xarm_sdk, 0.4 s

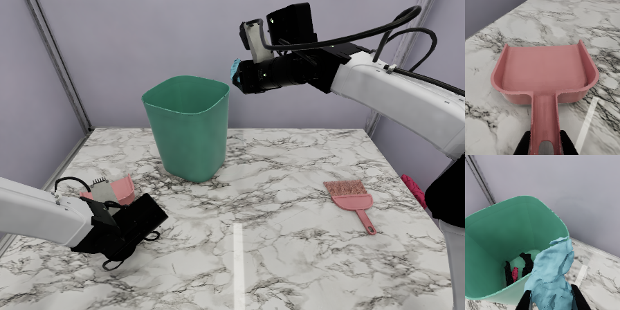R 484 -23 329, 73 54 -42, 55 -83 -10, 28. L 292 295 46, 73 47 -50, 53 -85 -2, 21. Camera -90 -1 568, 77 -1 -64, 0 -100 1
right.set_servo_cartesian([484.4, -23.2, 329.1, -166.6, -64.2, 21.7])
right.set_gripper_position(257)
left.set_servo_cartesian([292.3, 295.2, 45.8, -178.0, -59.8, 30.4])
left.set_gripper_position(193)

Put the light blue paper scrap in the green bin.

right.set_servo_cartesian([497.9, 44.3, 374.6, -161.9, -81.4, 22.4])
right.set_gripper_position(0)
left.set_servo_cartesian([290.2, 296.1, 44.8, -177.2, -59.2, 30.0])
left.set_gripper_position(0)
